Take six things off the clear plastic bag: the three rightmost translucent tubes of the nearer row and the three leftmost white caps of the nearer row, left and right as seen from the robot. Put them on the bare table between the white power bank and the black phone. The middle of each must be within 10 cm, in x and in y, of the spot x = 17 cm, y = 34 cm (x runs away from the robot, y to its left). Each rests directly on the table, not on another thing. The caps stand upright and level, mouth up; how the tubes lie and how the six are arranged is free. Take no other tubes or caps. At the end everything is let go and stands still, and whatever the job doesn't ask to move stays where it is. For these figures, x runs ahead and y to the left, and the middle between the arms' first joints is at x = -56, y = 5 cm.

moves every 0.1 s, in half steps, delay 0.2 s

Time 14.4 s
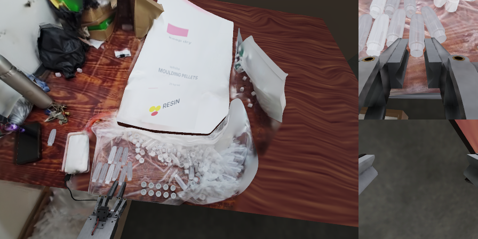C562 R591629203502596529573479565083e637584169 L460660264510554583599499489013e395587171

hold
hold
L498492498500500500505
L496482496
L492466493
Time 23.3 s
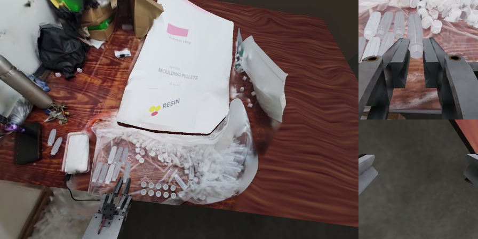C562 R591629203502596529573479565083e637584169 L466651266508555583600499491014e402577173

L488496503
L475492506
L443484514
L418480520
L394478526
L377480529502500500500
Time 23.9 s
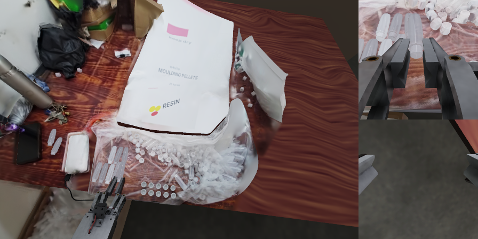C562 R591629203502596529573479565083e637584169 L459649267509555583600499490014e394575177

L369484530
L367488528500500502500
L370494526
L369496528e381502481
L378504527e394508474
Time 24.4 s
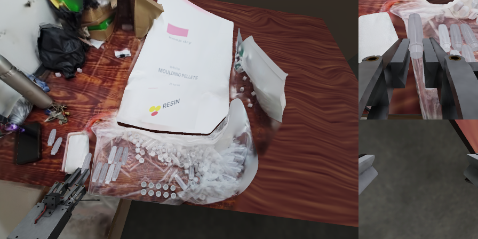C562 R591629203502596529573479565083e637584169 L429645273509554583599500489014e364571183

L384516521500500498500
L412534523
L432550525
L465556517
L485556511
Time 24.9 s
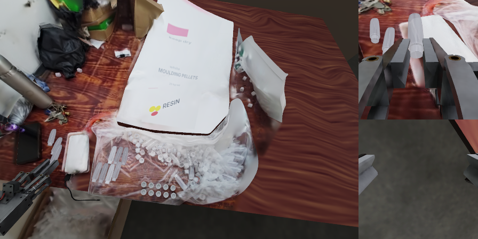C562 R591629203502596529573479565083e637584169 L403648281511553584599499488014e343573178

L498546506
L500536502
L502526500
L502520500
L502510500
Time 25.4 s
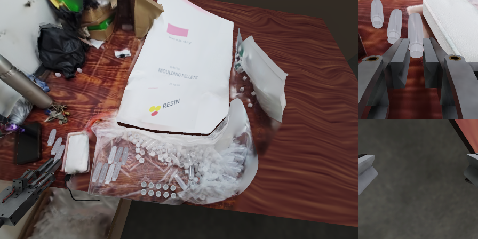C562 R591629203502596529573479565083e637584169 L399659284510553584599499489014e345579176

hold
hold
hold
L498502500500500500515
L498504500498500500515
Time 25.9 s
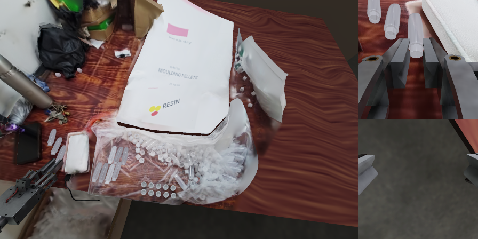C562 R591629203502596529573479565083e637584169 L399661284510554584599499488014e345579176

L496490498498500500510
L494472496
L499448492
L505430486
L546436471498510500500
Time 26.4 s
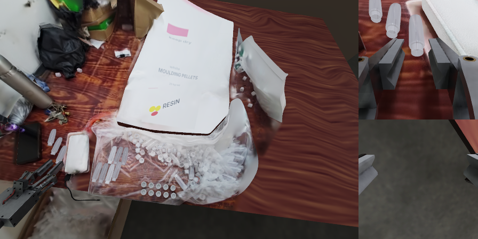C562 R591629203502596529573479565083e637584169 L399657281510555583599500488027e344576176

L590452457496524502500
L610470452494530502500
L616480455492532501500
L622486453492534501500e527488514
L624490453492534501500e535490515
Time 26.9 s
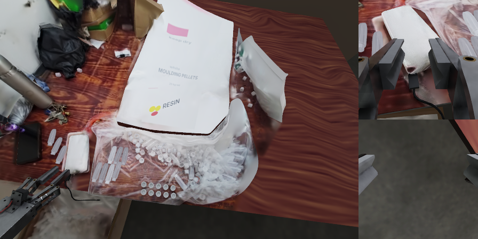C562 R591629203502596529573479565083e637584169 L420646271526559576595501468027e344568180

L624500449492532501500
L622498449494534504500
L622498449494534504500
L624498451494532504500
L611504458496524504500
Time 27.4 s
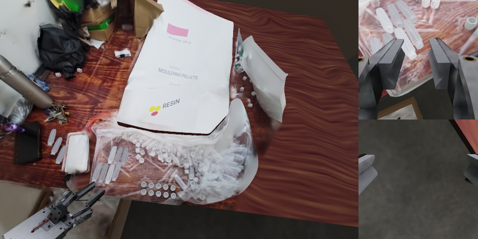C562 R591629203502596529573479565083e637584169 L453646257546565560579500439027e356564184

L597512463496518502500
L570520477498510500500e554518498
L545524493e539532493
L526528500
L518524501
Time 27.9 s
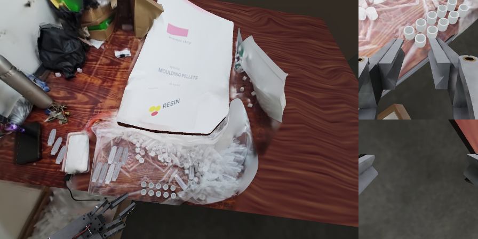C562 R591629203502596529573479565083e637584169 L474649251552567552570500429027e371562186

L510512501
L504504498
hold
hold
hold
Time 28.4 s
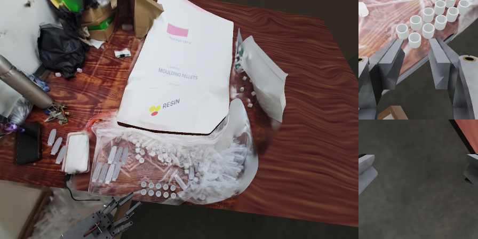C562 R591629203502596529573479565083e637584169 L477652251553568552570499429027e375565185

hold
L504506506
L507512511
L513522515
L519532519
L517528517
L517522509
L514514507
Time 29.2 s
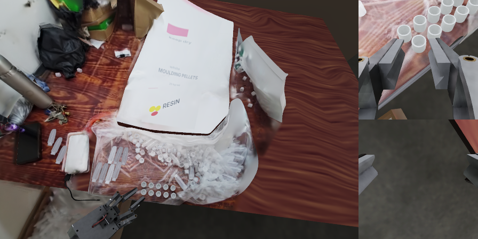C562 R591629203502596529573479565083e637584169 L479657255552567552571500429027e380568184

L512512505
L506508502
L502502500
L500500500500500500485
L500500500500500500485
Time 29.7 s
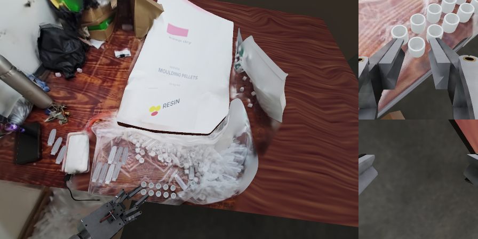C562 R591629203502596529573479565083e637584169 L482661257553568552570499429027e386570182

L502500500500500500491
hold
hold
hold
L496492500500500500506
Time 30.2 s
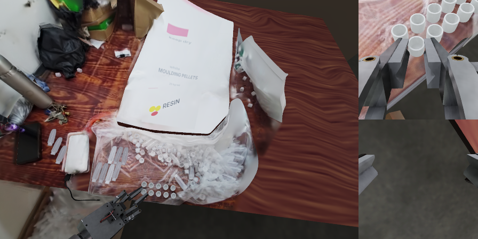C562 R591629203502596529573479565083e637584169 L482661257553568552570499429016e385570183

L494482500
L488468499
L484454501
L484460503
L490470503
L494486502
